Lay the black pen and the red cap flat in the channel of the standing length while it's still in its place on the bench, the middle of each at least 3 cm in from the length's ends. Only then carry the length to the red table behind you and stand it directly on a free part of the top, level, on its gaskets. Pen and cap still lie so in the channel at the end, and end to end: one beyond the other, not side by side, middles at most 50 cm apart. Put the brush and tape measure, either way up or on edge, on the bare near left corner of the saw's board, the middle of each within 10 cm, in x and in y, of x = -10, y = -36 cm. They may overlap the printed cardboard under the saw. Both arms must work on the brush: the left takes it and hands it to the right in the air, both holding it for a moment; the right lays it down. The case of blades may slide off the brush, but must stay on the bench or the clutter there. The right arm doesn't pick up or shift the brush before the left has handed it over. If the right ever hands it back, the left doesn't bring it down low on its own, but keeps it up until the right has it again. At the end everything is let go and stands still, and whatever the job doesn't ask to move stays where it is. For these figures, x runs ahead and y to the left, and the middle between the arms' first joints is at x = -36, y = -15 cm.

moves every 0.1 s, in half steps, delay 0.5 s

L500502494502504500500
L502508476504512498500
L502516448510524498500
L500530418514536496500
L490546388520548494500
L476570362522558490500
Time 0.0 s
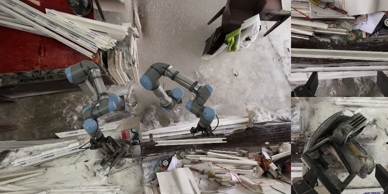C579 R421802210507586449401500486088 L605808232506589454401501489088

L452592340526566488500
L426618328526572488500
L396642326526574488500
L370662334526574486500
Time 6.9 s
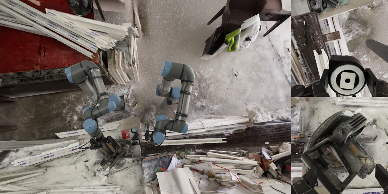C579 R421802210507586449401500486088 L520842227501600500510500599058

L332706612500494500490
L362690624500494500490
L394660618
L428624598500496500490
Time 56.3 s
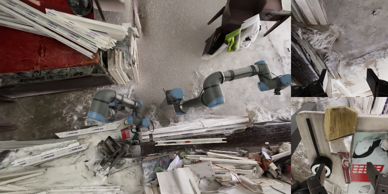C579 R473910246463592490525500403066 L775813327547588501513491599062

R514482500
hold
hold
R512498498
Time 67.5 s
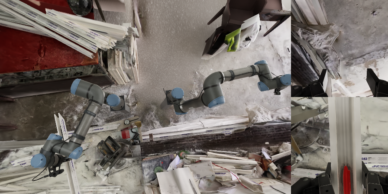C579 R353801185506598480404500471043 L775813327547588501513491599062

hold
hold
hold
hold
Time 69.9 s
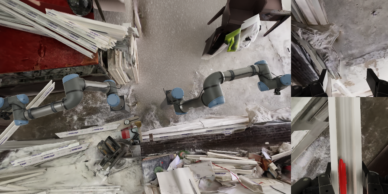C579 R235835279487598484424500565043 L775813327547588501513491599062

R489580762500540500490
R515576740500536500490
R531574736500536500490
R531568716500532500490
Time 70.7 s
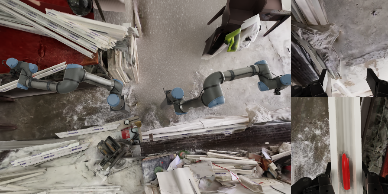C579 R221863370480598493465500594043 L775813327547588501513491599062

R518516546500508500490
R504504512
R500504500
hold
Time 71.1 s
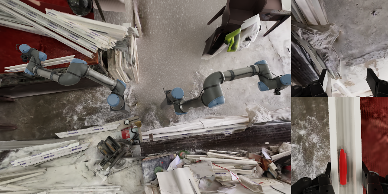C579 R229875406479598496482500598043 L775813327547588501513491599062

hold
hold
hold
R500512498
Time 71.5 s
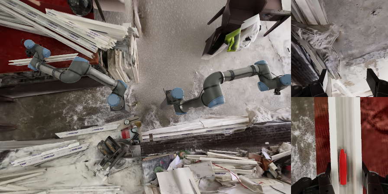C579 R233878416479598498488500599043 L775813327547588501513491599062

R500524500
R500534500
R500538500
R502524500
R500520500
R500516500
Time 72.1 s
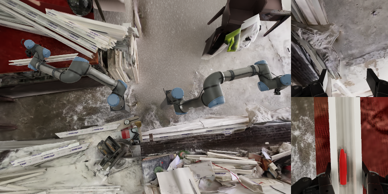C579 R232879416479598498488500599043 L775813327547588501513491599062

R500518500
R502518498
R500512500
R500508500
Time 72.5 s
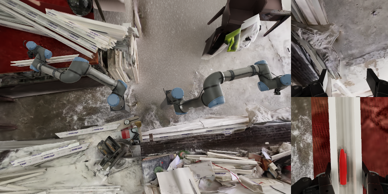C579 R232884416479598498488500599043 L775813327547588501513491599062

R500502500500500500524
R500498500500500500524
R500498500500500500524
R500498500500500500517
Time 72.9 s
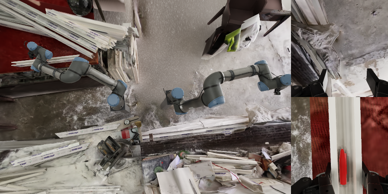C579 R232887416479598498488500599043 L775813327547588501513491599062

R500466500
R500432500
R518394498
R536384496
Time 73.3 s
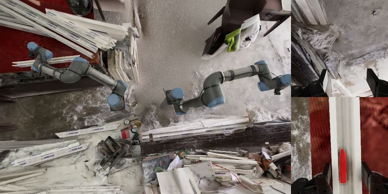C579 R232887416479598498488500599056 L775813327547588501513491599062

R564382496
R578392496
R586396494
R586396494
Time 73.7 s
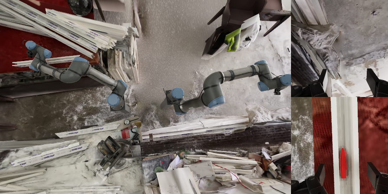C579 R233880416480598497488500599067 L775813327547588501513491599062

R586396494
R586398494
R572414494
R560428496
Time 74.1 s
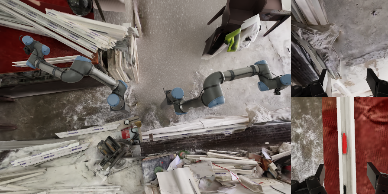C579 R243860415479598498488500599067 L775813327547588501513491599062

R534462498
R516484500
hold
hold
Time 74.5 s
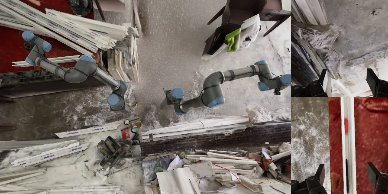C579 R258841414479598498488500599067 L775813327547588501513491599062

hold
hold
hold
hold
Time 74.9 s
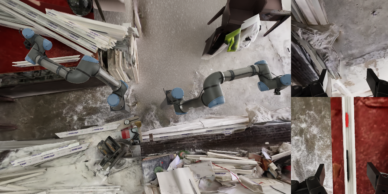C579 R264834414479598498488500599067 L775813327547588501513491599062

hold
hold
hold
hold
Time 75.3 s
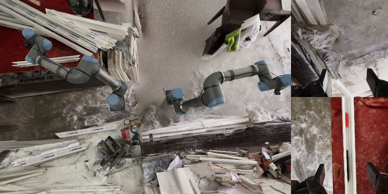C579 R264834414479598498488500599067 L775813327547588501513491599062

hold
hold
hold
